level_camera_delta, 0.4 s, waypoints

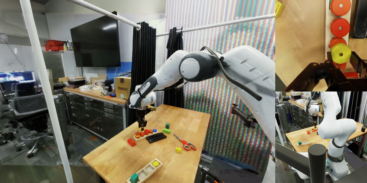R 22 483 782, 0 100 0, 47 0 -88, 35. Camera 563, 0 23 97, 100 1 0

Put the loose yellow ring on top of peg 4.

R501503498500500500465
